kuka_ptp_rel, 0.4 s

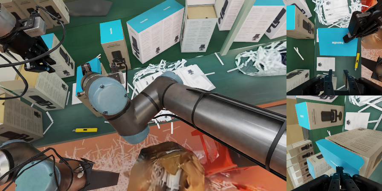R joints 144 -68 97 -171 -91 -69, 356 312 273, 48 62 -63, -63 -25 -73, 1. L joints 72 -116 108 -87 -90 -127, 350 415 347, 9 -3 -100, -94 -33 -8, 29. Camera 77 2 749, 44 16 -88, 18 -98 -9

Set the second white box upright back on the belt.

R: PTP_REL {A1 -3.84, A2 -3.14, A3 1.97, A4 5.25, A5 0.87, A6 -1.60}
R: GRIP(16.3)
L: PTP_REL {A1 -0.47, A2 -8.43, A3 16.89, A4 -20.69, A5 0.41, A6 0.94}
L: GRIP(26.4)
